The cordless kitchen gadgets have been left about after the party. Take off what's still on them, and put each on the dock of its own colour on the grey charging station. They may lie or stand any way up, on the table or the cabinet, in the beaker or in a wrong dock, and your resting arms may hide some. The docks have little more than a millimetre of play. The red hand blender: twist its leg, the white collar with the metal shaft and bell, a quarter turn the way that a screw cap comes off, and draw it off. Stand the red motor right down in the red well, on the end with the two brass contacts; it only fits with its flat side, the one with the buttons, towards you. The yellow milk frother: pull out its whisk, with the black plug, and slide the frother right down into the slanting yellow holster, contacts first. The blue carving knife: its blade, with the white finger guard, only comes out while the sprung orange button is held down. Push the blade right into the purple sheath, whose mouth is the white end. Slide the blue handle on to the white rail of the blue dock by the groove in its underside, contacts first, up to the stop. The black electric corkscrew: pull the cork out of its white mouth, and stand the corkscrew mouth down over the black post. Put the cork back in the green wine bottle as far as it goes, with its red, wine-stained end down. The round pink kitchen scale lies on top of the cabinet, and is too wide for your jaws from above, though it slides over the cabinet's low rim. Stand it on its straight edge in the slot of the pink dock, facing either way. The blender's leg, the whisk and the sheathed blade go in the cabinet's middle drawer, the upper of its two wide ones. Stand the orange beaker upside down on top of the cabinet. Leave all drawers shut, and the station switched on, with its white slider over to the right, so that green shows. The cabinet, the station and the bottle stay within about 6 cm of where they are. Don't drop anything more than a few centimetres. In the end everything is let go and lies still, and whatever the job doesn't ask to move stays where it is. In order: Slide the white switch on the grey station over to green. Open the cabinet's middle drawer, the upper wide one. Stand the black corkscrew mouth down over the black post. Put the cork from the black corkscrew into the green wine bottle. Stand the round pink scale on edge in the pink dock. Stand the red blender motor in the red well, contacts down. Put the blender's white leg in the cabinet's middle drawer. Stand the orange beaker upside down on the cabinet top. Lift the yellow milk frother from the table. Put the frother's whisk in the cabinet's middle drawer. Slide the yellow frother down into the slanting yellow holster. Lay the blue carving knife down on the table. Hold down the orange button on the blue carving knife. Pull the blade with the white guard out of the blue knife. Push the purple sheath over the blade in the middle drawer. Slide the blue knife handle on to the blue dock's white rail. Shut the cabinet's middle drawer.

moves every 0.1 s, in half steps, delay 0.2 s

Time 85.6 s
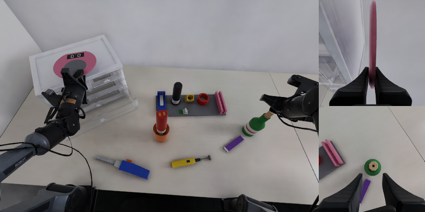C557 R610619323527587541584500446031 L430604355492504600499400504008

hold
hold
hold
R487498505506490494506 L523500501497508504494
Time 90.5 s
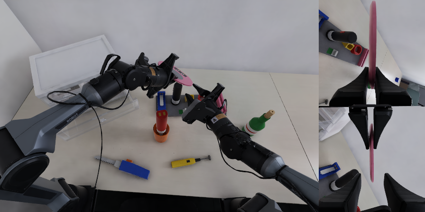C557 R530607337461517590551422537037 L517604347560561552549421536008

R492498502
R497500504
R500500504
R499502503
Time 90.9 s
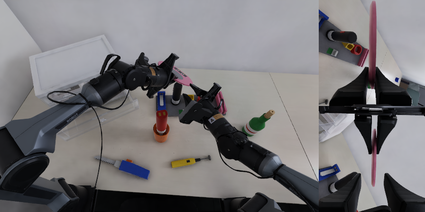C557 R529606337460516590549421536037 L517604347560561552549421536008

R499502503
hold
hold
hold
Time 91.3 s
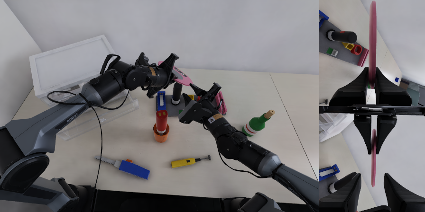C557 R528606337460515590549420535037 L517604347560561552549421536008

R498504517
R497506531499498503500
R498506529
R495502528
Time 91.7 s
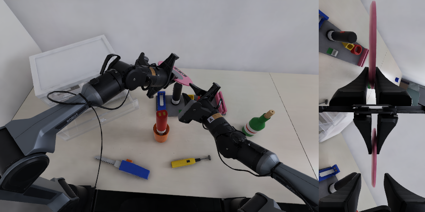C557 R528607339460516590551422536037 L517604347560561552549421536008

R493500524
R493500524
R496498518
R495498516
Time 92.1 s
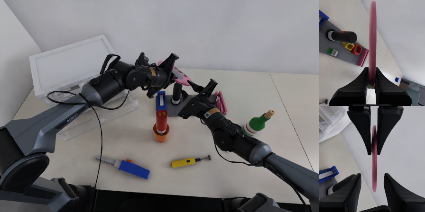C557 R527608343459516590551422537037 L517604347560561552549421536008

R495498516
R495498516
R496498518
R498498513
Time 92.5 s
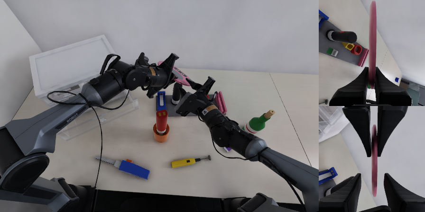C557 R526609346459516590551422537037 L517604347560561552549421536008

R499498507
R501496502502498499463
R501496502503498501463
R501496502502500499478
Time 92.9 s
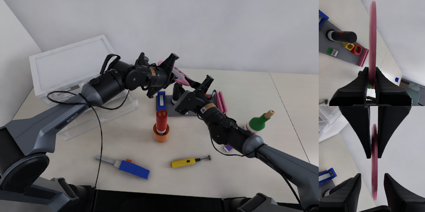C557 R525609347459516590551422537023 L517604347560561552549421536008

R500498500502500499493
R500498500501500502493
R500498500501500502493
hold
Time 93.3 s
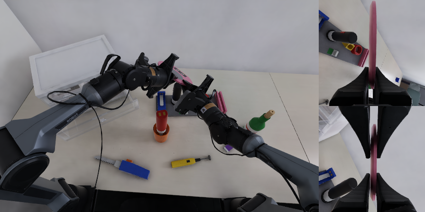C557 R526609347459515590550421536008 L517604347560561552550421536008

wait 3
R502496499 L500500500500500500522
R502496499 L500502500500500500522
R500496500 L500502500498500501515
R500494500 L499504498
R502494499 L488496491
R502496499 L479492482
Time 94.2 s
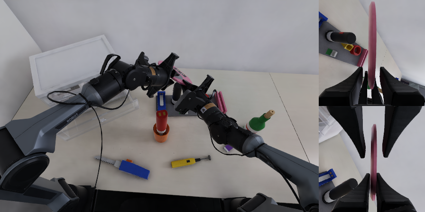C557 R526609347459515590552423537008 L517603348560560553549420535028

R500494500 L466482475
R500496500 L456472470
R500496500 L459478470
R500496500 L463484475
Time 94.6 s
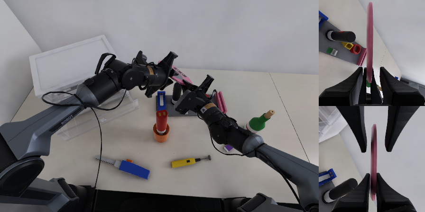C557 R526609347459515590551422537008 L515599345560560552549420535028

R520502503497504506493 L468500472487496498540
R539510504491508512493 L469512469477494492540
R561520507485514522493 L470524466467490486527
R575532507478516526493 L472530465461488483508
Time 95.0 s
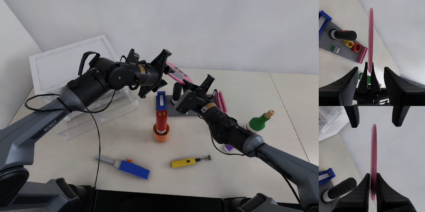C557 R528608348461515591553423536008 L510596341561561551547420538061

R557532505480512522493 L478526473468490488500
R559532504479514523493 L478528473467490486500
R566534504478516526493 L477532471466490484500
R554530502480514522493 L480528477473492488500
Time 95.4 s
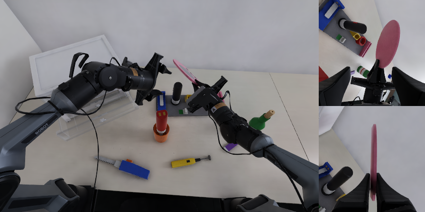C557 R539612350467519592565434537008 L507599337563563545537425554068

R558534502479516523493 L481528474470492487500
R564536501478518526493 L479528470466490484500
R550530500481514520493 L482522476473492488500
R555536500479516523493 L483526473470490487500
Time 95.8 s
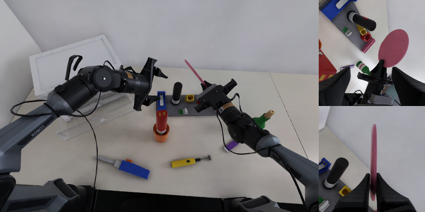C557 R550615351473524593577447536008 L505603334567564538528431567068

R563540502476518527493 L481528469464490485500
R548534501482516521493 L483524473471492489500
R551538502480518522493 L481524469469492485500
R559542504477520524493 L477526467465490483500
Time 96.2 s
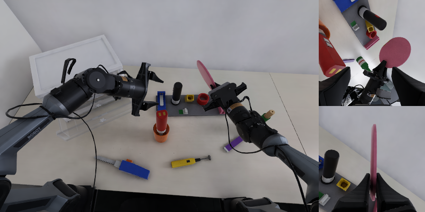C557 R560619352479529593586461532008 L502606331569564533519440578068

R575550504472526532493 L474532462459488479500
R577554503470528533493 L475534459459488479500
R574550505472530532493 L481534461459488479500
R570546507475530530493 L486532462461488478500
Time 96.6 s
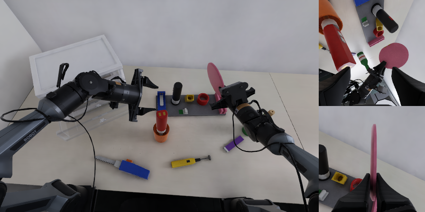C557 R570624352486537592594477524008 L499610327573563526507455589068

R550536504482520521493 L491522471471492484500
R542536502485518518493 L494520473471494484500
R536536503484516516493 L498520476471494484500
R534534504485518515493 L498520476471494484500
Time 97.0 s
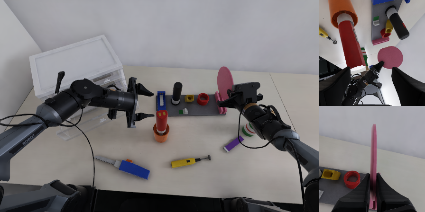C557 R579629353493545589599491512008 L497614324577559522496469595068

R526536502488514511493 L503522476471494484500
R514536501492508507493 L505524479472494486500
R509534500496506505493 L507524480472494486500
R506530499497504504493 L506522483475494488500
